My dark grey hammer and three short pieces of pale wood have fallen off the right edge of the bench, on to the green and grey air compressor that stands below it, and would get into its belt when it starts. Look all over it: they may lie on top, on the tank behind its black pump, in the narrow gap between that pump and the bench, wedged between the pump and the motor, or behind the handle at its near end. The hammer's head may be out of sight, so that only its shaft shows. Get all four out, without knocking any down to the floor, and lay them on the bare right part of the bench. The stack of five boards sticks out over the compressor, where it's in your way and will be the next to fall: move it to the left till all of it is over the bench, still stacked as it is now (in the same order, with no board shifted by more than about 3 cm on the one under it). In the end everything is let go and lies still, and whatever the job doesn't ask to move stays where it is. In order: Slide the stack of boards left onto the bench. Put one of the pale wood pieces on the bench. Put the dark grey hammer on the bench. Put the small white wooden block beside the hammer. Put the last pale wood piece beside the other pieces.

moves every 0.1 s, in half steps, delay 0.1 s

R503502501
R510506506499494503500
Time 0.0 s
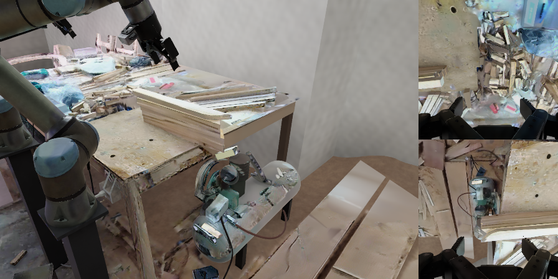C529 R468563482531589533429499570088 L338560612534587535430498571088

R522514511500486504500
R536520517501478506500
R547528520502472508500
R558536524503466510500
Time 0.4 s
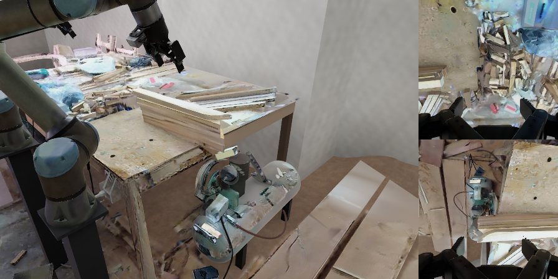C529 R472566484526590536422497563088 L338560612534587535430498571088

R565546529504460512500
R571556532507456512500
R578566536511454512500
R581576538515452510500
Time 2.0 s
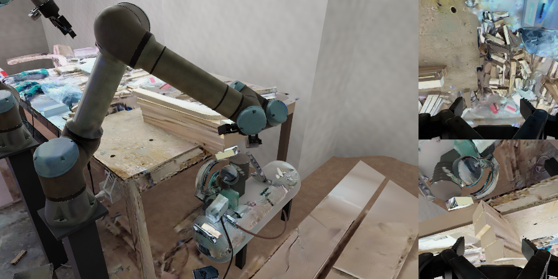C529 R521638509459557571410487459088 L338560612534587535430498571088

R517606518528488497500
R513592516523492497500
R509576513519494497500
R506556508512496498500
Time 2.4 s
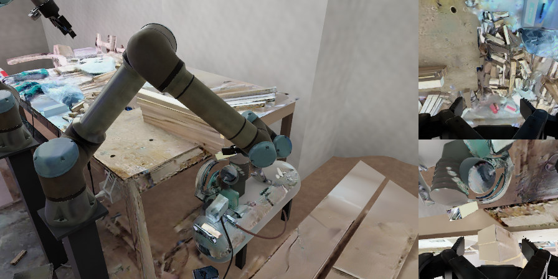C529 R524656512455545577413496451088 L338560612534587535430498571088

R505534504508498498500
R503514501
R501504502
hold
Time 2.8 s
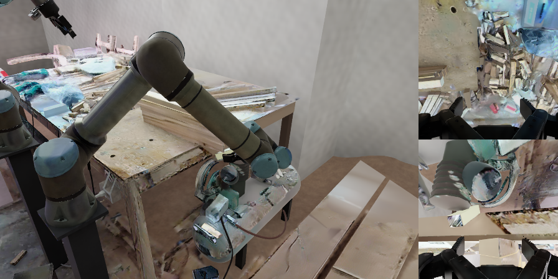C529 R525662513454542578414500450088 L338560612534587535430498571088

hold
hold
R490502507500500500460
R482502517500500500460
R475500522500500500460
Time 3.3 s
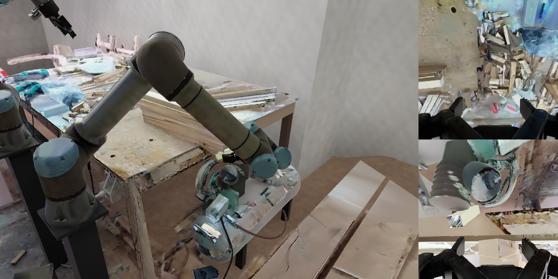C529 R524663514454542578413500450080 L338560612534587535430498571088

R478496523500500500471
R482496517500500500486
R481496519500500500490
R479496520500500500493
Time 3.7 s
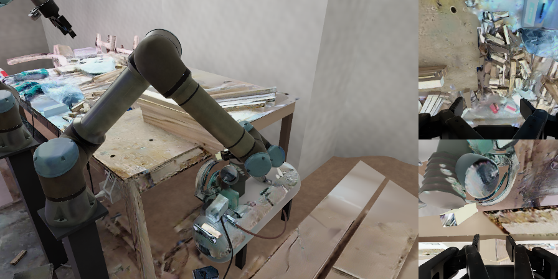C529 R520663517454542578413499450044 L338560612534587535430498571088

R476496524500500500493
R485496515499500498462
R494496506499500498463
R500496500499498498463
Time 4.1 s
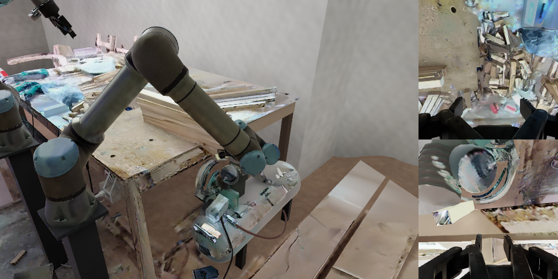C529 R516663520454542578413499450030 L338560612534587535430498571088

R500498500500498500478
R500498500500500500482
R503498501502500499482
R501498502500500500482
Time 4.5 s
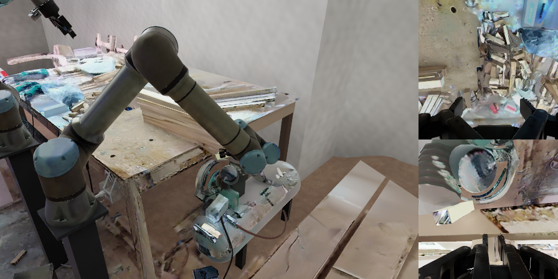C529 R516663520454542578414499450018 L338560612534587535430498571088

hold
hold
hold
hold
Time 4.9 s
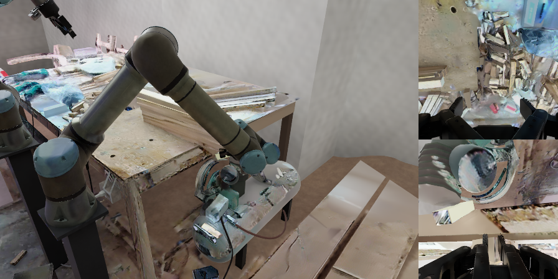C529 R516662520454542578414499449018 L338560612534587535430498571088

R498496501
R497494504
R496490505
R492490506
R489490508
R488490511
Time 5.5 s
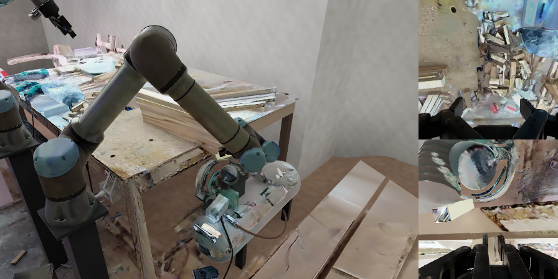C529 R515661521454543578414499449018 L338560612534587535430498571088

R485492515
R482494517
R478498518
R480498517
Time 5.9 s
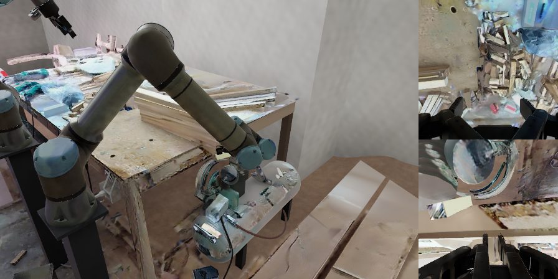C529 R512660524454543578414499449018 L338560612534587535430498571088

R480498517
R480496517
R480496517
R481496519
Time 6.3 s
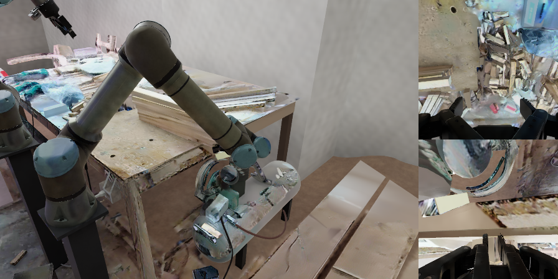C529 R508660527454543578414499449018 L338560612534587535430498571088

R480496517
R478496518
R480498517
R481498519
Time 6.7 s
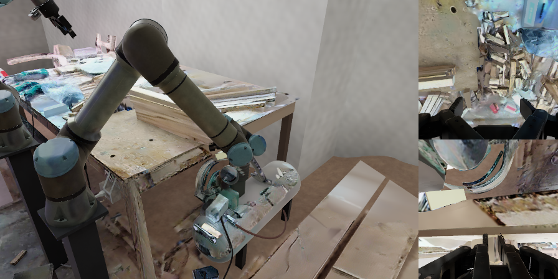C529 R505660530454543578414499449017 L338560612534587535430498571088

R480498517
R480496517
R480496517
R481496519
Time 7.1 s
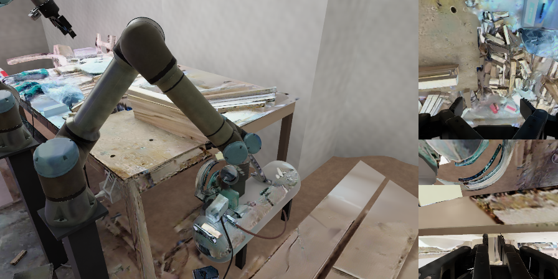C529 R502660533454543578414499449017 L338560612534587535430498571088

R478496518
R480496517
R480496517
R481498519
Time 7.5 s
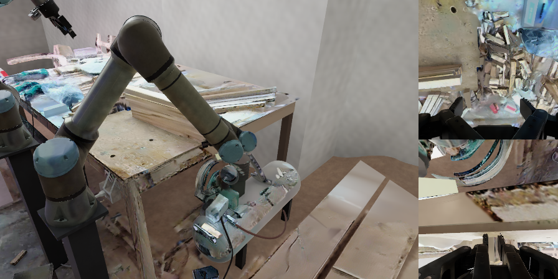C529 R498660536454543578414499449017 L338560612534587535430498571088

R478498518
R480496517
R488496511
R489496513
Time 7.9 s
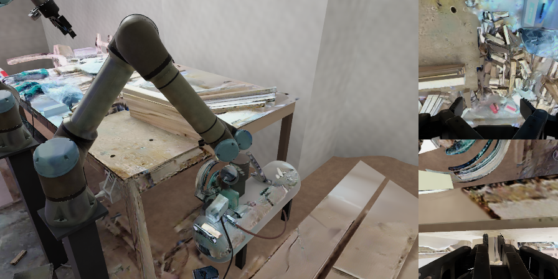C529 R494659539454543578414499449017 L338560612534587535430498571088

R488498511
R486498512
R488498511
R490496510
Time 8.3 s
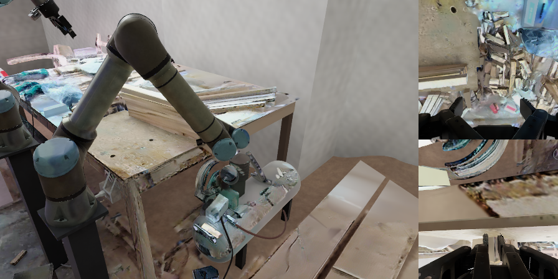C529 R492659541454543578414499449017 L338560612534587535430498571088

R488496511
R493496508
R491498509
R493498508
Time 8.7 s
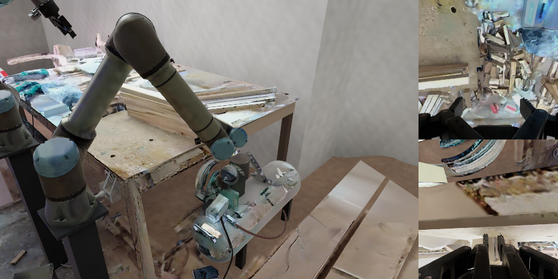C529 R490659542454543578414499449017 L338560612534587535430498571088

R490498507
R493496508
R492496506
R494496506
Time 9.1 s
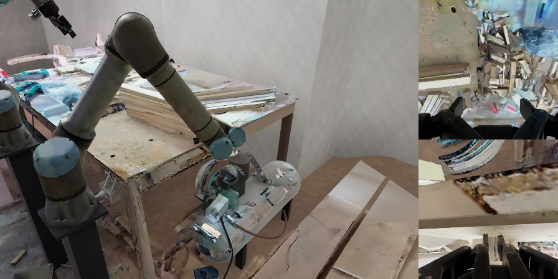C529 R489659543454543578414499449017 L338560612534587535430498571088

R496498505
R496498505
R496498505
R494498506
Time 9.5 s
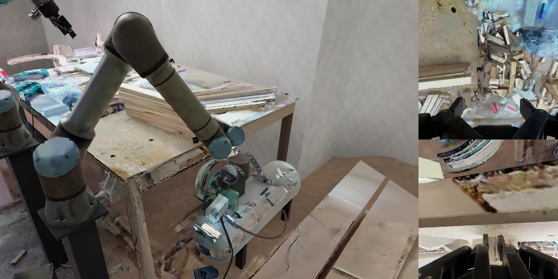C529 R488659544454543578414499449017 L338560612534587535430498571088

R497498506
R496498505
R496498505
R494498506
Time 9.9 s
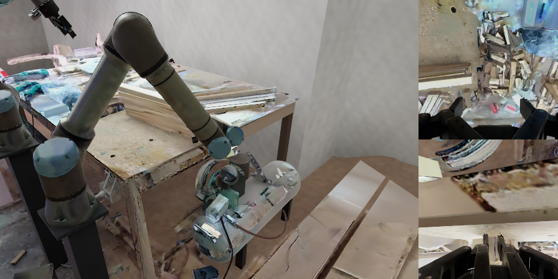C529 R487659545454543578414499449017 L338560612534587535430498571088

R496496505
R497498504
R499500503
R499504503
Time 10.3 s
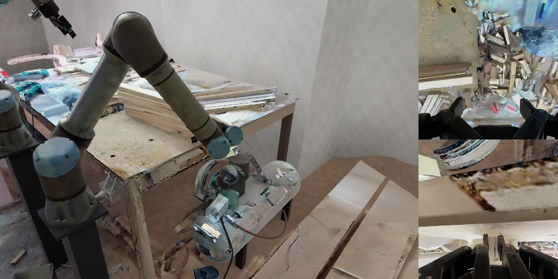C529 R487659545454543578414499449017 L338560612534587535430498571088

R500506500
R500506500503500501528
R500502500501500502528
R500500500500502500528
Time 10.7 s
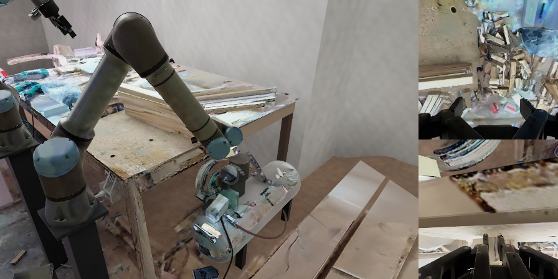C529 R487659546454542578414500449021 L338560612534587535430498571088

R499502498498502501519
R497502499500500500507
hold
hold
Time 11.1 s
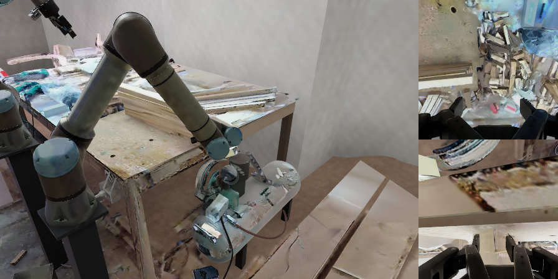C529 R487659546454542578414500449044 L338560612534587535430498571088

hold
hold
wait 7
R508492489
R514486479
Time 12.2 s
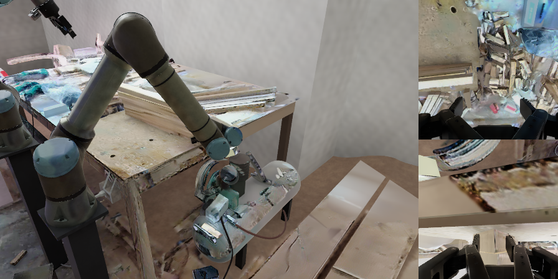C529 R487660545454542578414499449044 L338560612534587535430498571088

R528468455499500498508
R537454442501500497508
R545444431501500497516
R543446432502500499509
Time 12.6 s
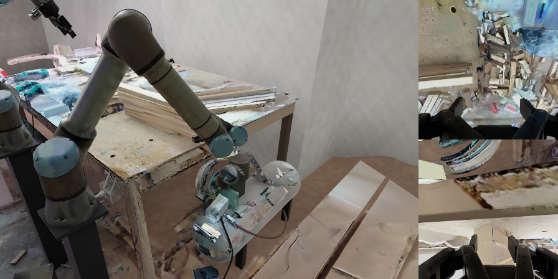C529 R491654537454542578414499449051 L338560612534587535430498571088

R529464457499500498508
R513484482
R503496501
hold
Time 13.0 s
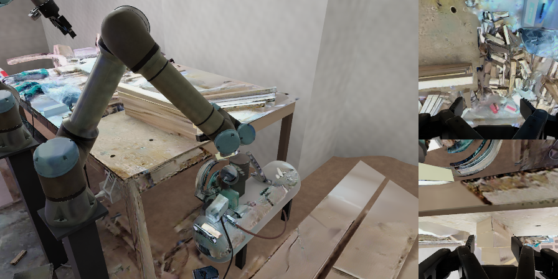C529 R496649530454542578414499449060 L338560612534587535430498571088

hold
hold
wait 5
R501506502497498499500
R501520506490490494500
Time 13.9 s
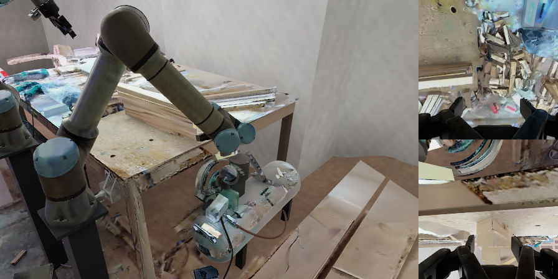C529 R496649530454543578414500449060 L338560612534587535430498571088

R505542513477480487500
R510564519466470479500
R524578524456466473500
R542584528453464466500
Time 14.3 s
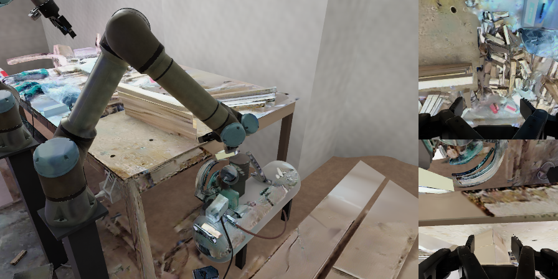C529 R497656533449558564421499438060 L338560612534587535430498571088

R562580535449468459500
R578572545450472452500
R586556552453480450500
R586540556459486452500
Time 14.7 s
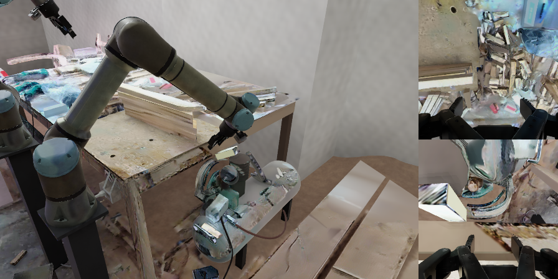C529 R509669540460586531435497425060 L338560612534587535430498571088

R579524555468490456500
R562512549477494465500
R539506531486496478500
R516504514495500491500
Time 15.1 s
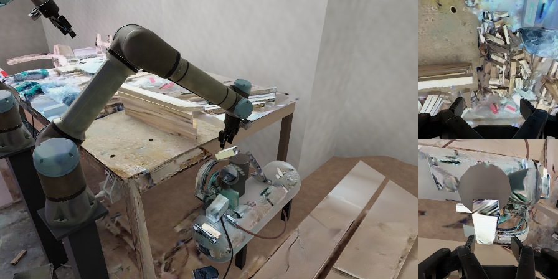C529 R522673549483598511439498421060 L338560612534587535430498571088

R504506503
R499506498
R499506498
R498506496
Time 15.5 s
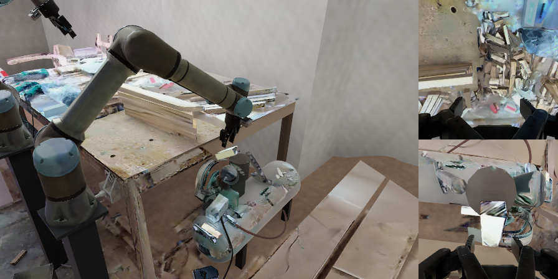C529 R524673551486598510439499421060 L338560612534587535430498571088

R499504498
hold
hold
hold
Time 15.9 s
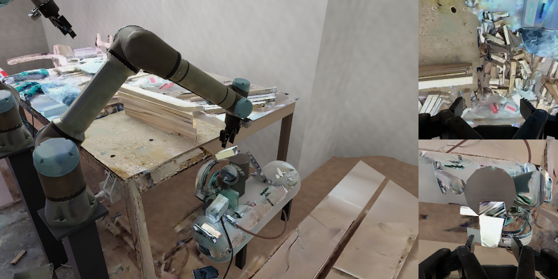C529 R524674550485598510438499421060 L338560612534587535430498571088

R507508496
R513516491497500499500
R516522487
R518522486
R517522489499500498500
R517524489
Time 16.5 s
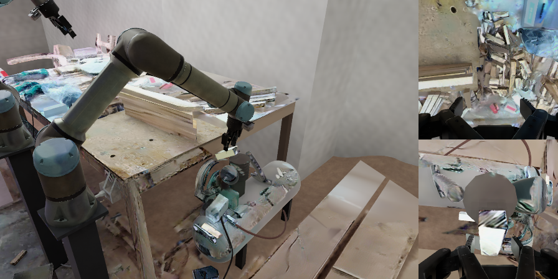C529 R526677548485599509438498421060 L338560612534587535430498571088

R510522493
R503520496
R498520501
R496522502
